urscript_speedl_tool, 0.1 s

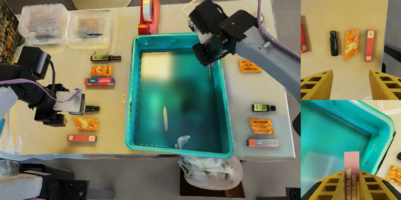R 88 730 415, -13 94 31, 90 -2 44, 14. L -335 711 240, 16 99 -2, -5 -1 -100, 48. Camera 846, -11 93 35, 99 12 0

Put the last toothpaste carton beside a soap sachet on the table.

speedl(in_tool([-0.078, 0.063, -0.039, 0.25, -0.09, -0.56]), a=5) # right
rq_move(224) # right
speedl(in_tool([0.000, 0.000, 0.000, 0.00, 0.00, 0.00]), a=5) # left
rq_move(118) # left
